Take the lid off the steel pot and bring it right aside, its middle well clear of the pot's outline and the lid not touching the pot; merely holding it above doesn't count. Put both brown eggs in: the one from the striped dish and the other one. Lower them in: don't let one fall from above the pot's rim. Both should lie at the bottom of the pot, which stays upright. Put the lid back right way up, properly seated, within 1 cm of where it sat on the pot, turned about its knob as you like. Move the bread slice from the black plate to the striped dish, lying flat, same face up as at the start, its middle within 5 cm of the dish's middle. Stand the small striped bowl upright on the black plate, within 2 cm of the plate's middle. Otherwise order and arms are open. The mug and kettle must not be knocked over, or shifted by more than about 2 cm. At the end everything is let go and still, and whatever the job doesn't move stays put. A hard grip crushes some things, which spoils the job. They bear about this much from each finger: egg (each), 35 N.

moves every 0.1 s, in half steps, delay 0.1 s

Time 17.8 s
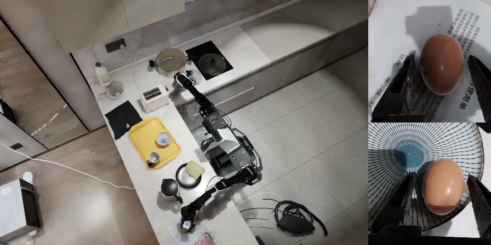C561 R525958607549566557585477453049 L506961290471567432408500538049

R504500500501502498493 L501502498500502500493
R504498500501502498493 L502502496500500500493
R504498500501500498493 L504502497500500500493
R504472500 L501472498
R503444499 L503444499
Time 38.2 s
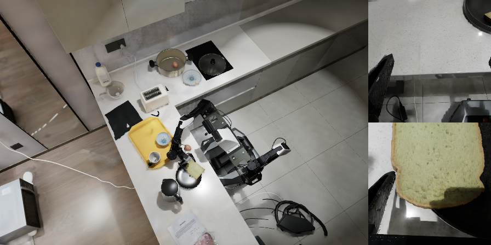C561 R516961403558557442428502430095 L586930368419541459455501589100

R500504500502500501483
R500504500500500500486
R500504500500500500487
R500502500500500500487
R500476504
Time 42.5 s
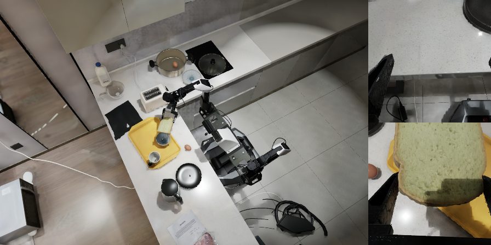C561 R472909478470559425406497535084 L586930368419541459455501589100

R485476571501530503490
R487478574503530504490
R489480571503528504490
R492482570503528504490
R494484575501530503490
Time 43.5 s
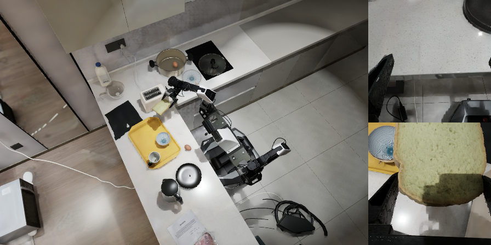C561 R468903512438559448433495574083 L586930368419541459455501589100

R510500577502530501490
R509502576502530501490
R513508576500530500490
R517510578500530500490
R519512579499532497490
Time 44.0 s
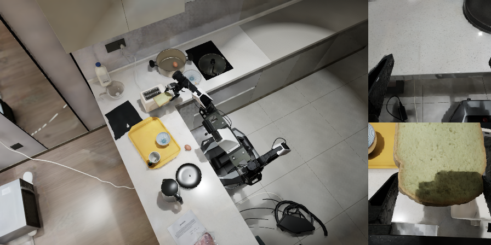C561 R471903529427559465452491587083 L586930368419541459455501589100

R522514576498530499490
R527514576498528499490
R528516577498530499490
R529518575496530500490
R531520572497526501490
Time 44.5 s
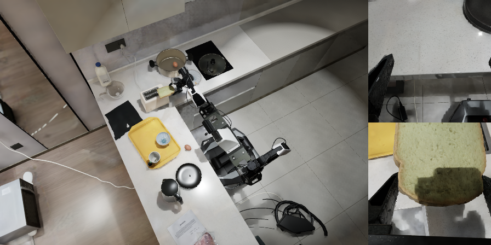C561 R477907546422560484473490596083 L586930368419541459455501589100

R532522570496526500490
R535524569497526501490
R538526566500524500490
R539526565500522500490
R541528565498524499490
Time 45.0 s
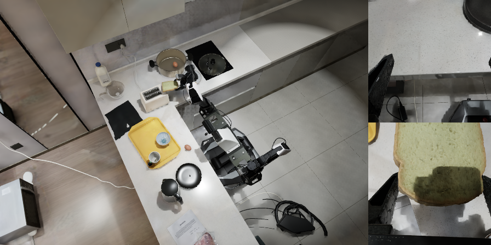C561 R485912562420560499492490599083 L586930368419541459455501589100

R544532565498524499490
R543530562499522502490
R545532558499520502490
R546534559498520499490
R545534556498520499490
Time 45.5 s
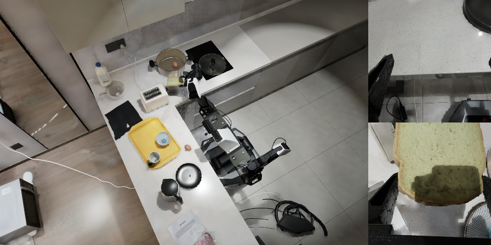C561 R495919576421560514509489599083 L586930368419541459455501589100

R546534555499520502490
R549536554499520502490
R549536554498520499490
R550536552498518499490
R550538552497518501490
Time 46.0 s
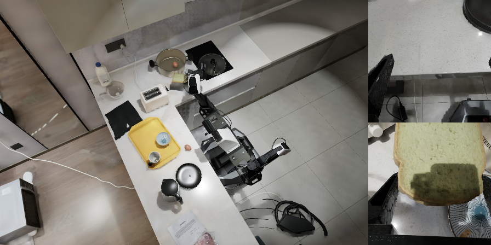C561 R506927589424560526524488596083 L586930368419541459455501589100

R551540550497518501490
R552540548497516501490
R552540548497516501490
R551540546497518501490
R533528528497512501490
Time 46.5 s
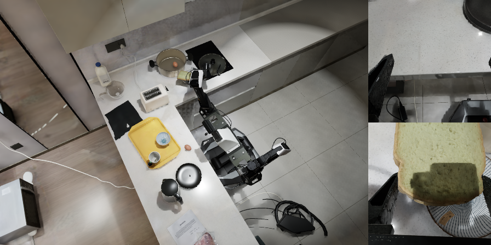C561 R517935601429560536536487592083 L586930368419541459455501589100

R527524522497508501490
R527524522499508502490
R527522522500508500490
R523522516497508501490
R519516516499506502490
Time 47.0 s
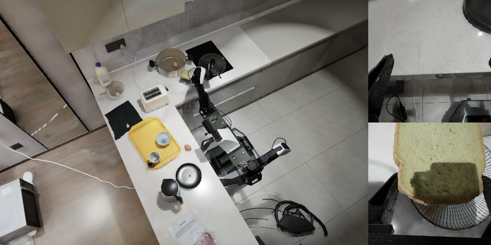C561 R523941607431560541542488590083 L586930368419541459455501589100

R516514513
R513512509500504500490
R513510509
R512508511500504500490
R512508511
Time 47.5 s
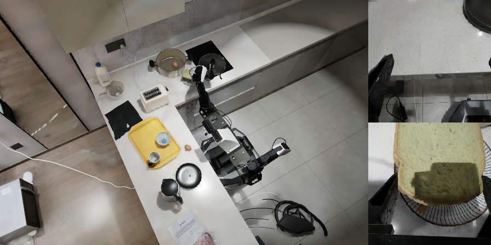C561 R526944609432560543545488588083 L586930368419541459455501589100

R510506507
R505504503
R504500502
hold
hold
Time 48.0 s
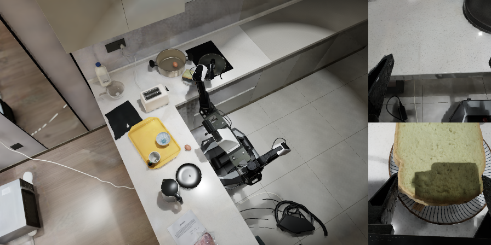C561 R528945610433560543546488588083 L586930368419541459455501589100

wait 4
R509528509501504503490
R519554516504506506490
R522576513501508507490
R513558505497506505490
R506540496494502504490
R500528496
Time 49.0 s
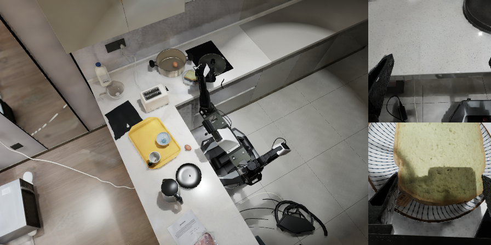C561 R532954614433556549551487585083 L586930368419541459455501589100

R497518496497500501514
R496512496497500501514
R497506496498498499510
R496502498
R498502499
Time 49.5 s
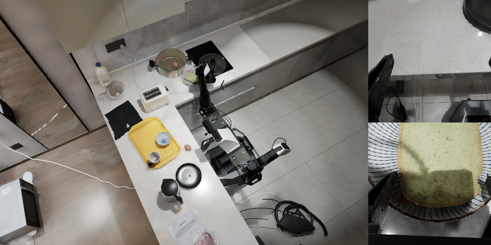C561 R532957614433556548551487585095 L586930368419541459455501589100

hold
hold
R501472498
R506444496
R504406500504500500460
R503384504506500501460
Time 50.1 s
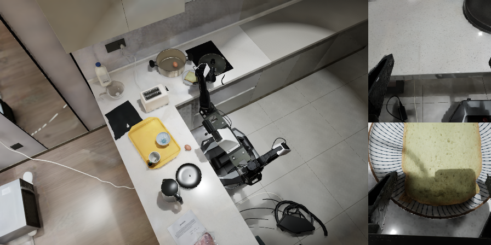C561 R532953612433558546550491586089 L586930368419541459455501589100

R500416504507500499466
R500460504507502499486
R500490500502500501495
hold
hold
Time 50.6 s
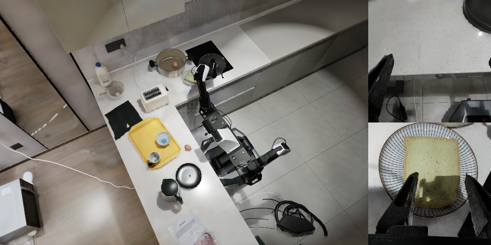C561 R532940613433557547550488586049 L586930368419541459455501589100

hold
hold
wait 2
R479504480498498499500
R455508461496496498500
R439510447496494498500
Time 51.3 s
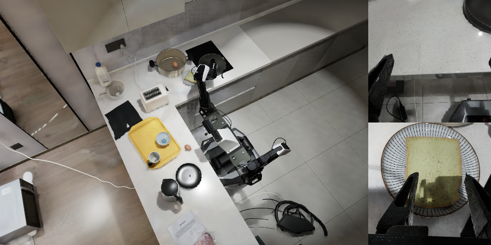C561 R531940611432557547551490586049 L586930368419541459455501589100

R438506444497492496500
R439506443497492496500
R438504444497492496500
R439504443500490496500
R440502441500490496500
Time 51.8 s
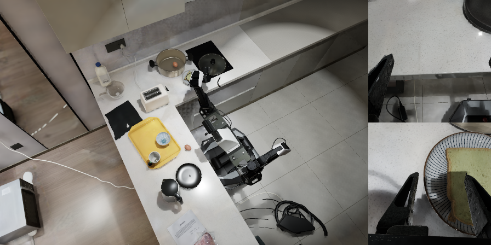C561 R517942599431560541547494588049 L586930368419541459455501589100

R443502440497490496500
R445500436499490497500
R445500436499490497500
R446498435499490497500
R447498435499488497500
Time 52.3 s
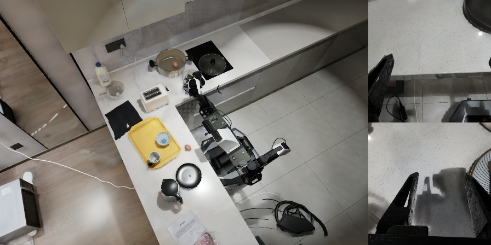C561 R504944586430563535543498590049 L586930368419541459455501589100

R448496434501488498500
R450496430499490497500
R452494427499488497500
R454492427500488500500
R454492427500488500500
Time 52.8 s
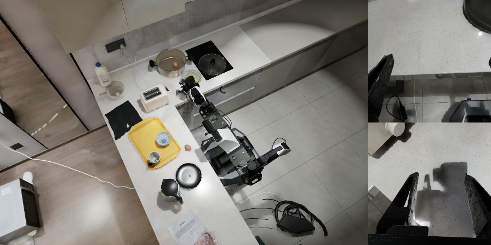C561 R493944571430566529539501592049 L586930368419541459455501589100

R455492426498486499500
R458490427498486499500
R461488427497488501500
R461490422497488501500
R464490426497488501500
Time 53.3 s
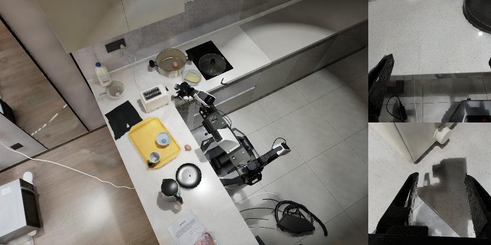C561 R483943556430568524535503594049 L586930368419541459455501589100

R465492422496488500500
R468492421494488499500
R470492422494486499500
R472492423494490499500
R473494419494490499500
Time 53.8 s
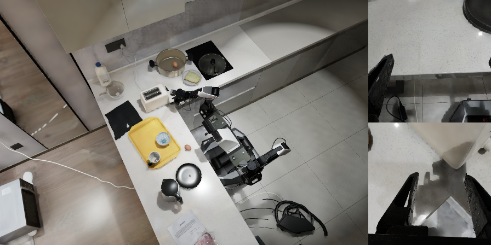C561 R476941540430569518530506595049 L586930368419541459455501589100

R475496420495488497500
R479498422495490497500
R480498420495492497500
R481500421493490496500
R483500422496490496500
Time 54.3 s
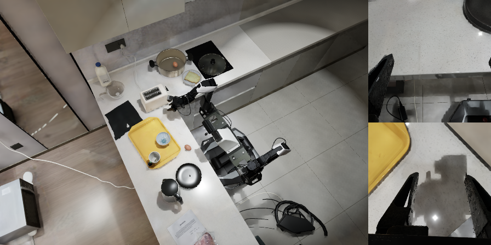C561 R470939522429570511525510596049 L586930368419541459455501589100

R485500423496492496500
R485500419496492496500
R487502419496492496500
R489502416496492496500
R490502419497494496500
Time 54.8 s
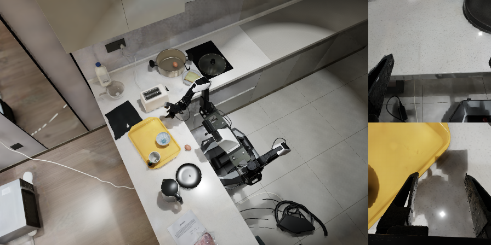C561 R466938504430572505521514597049 L586930368419541459455501589100

R492504418497492496500
R494504419497492496500
R496504419497494496500
R497504418497494496500
R497506418497494496500
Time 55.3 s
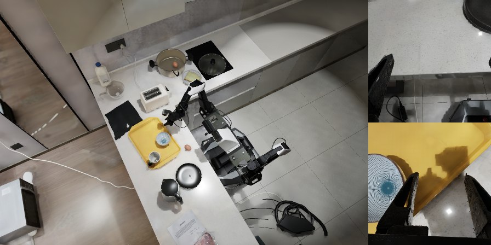C561 R464937486432573500518517597049 L586930368419541459455501589100

R498506423497494496500
R501506449
R501506458
R501504462501498498500
R502502461
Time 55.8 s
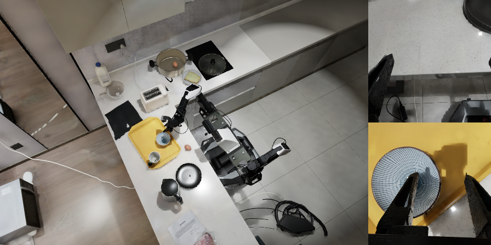C561 R464938472433574497515518597049 L586930368419541459455501589100

R503502468498496499500
R503502472
R502502479
R501500480
R502500483
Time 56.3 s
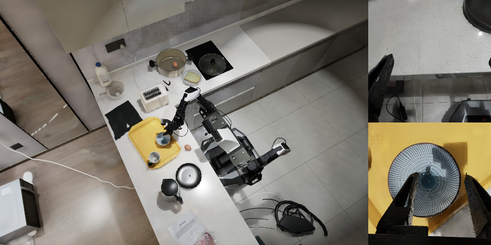C561 R463938466434575494514519597049 L586930368419541459455501589100

R500500482
R502502483
R502502487
R503500495
hold
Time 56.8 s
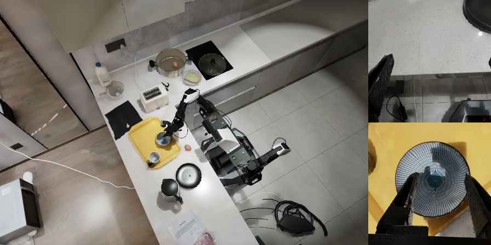C561 R463938463434575494513519597049 L586930368419541459455501589100

hold
hold
R495508524498486499488
R488518550498472499488
R482538558499482502490
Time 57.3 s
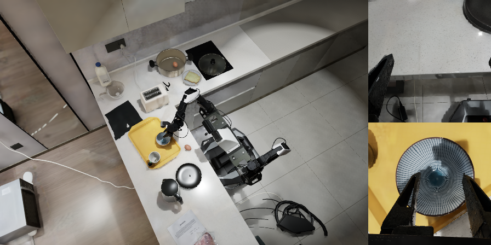C561 R463941464436576488505519598041 L586930368419541459455501589100

R480552539498492504500
R483570525502492501500
R493556519504496497500
R496540512
R495528502
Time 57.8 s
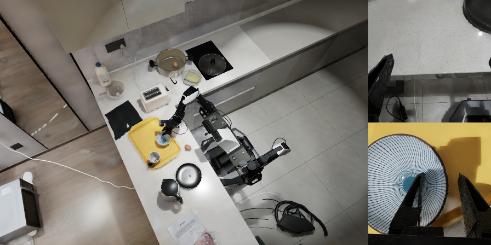C561 R460951470436575482496520598035 L586930368419541459455501589100

R495518502501500498465
R498512504503500499465
R501506503503500499479
R501502503500500500494
R501502503500500500494
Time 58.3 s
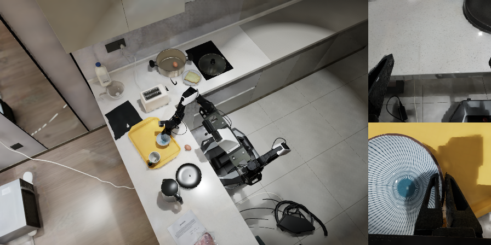C561 R459953470436575482496520598006 L586930368419541459455501589100

R502502501500500500494
R501478503
R502454501
R500434500
R492416494496500504494
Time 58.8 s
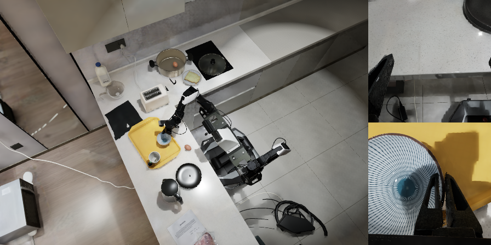C561 R460951472439577485496516599006 L586930368419541459455501589100

R491434491493500505494
R492462494493502505494
R496484496496502504494
R496488496
R496488494
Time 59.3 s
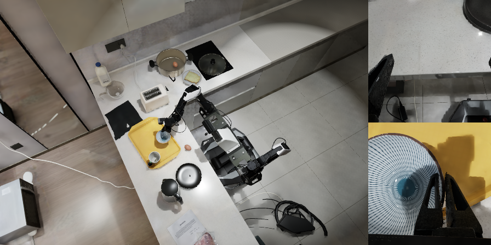C561 R459943472438577484496517598006 L586930368419541459455501589100

R496488496
R497490496
R496492498
R498494499
hold
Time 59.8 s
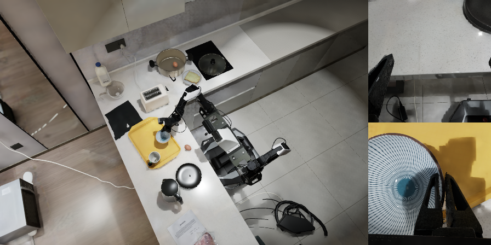C561 R459942471437575483496519598006 L586930368419541459455501589100

hold
hold
hold
R519498476500492500494
R539496453500484500494
R549494438501478498494
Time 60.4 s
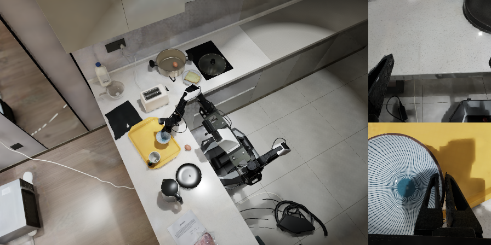C561 R461941469437575482494519598006 L586930368419541459455501589100

R546496436501478498494
R543498432500478500494
R541500436501480498494
R538502434501480498494
R535502430500480500494
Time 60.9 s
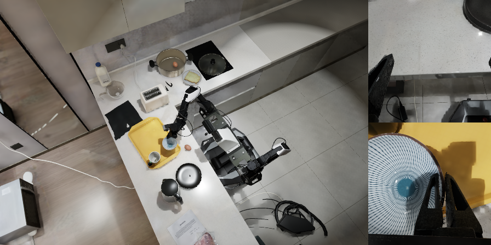C561 R471939454441575471478519596006 L586930368419541459455501589100

R536504429501480498494
R535506426503480499494
R531506430503482499494
R533510429503480499494
R534512428503480499494
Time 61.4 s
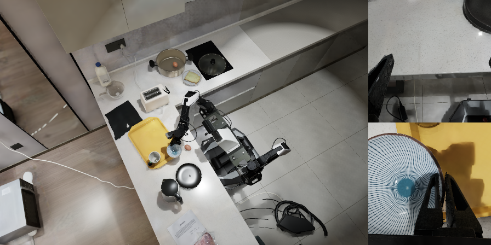C561 R478938437446575462463519591006 L586930368419541459455501589100

R533512425501480498494
R533514425503480499494
R535514426503480499494
R538516425501480498494
R540518426501480498494
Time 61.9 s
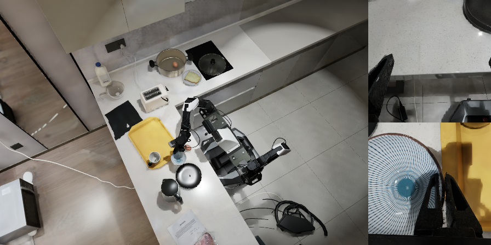C561 R485938420452575454449519584006 L586930368419541459455501589100

R540522426503478499494
R541522427504478497494
R543526428504480497494
R546528427503480499494
R549530430501478498494
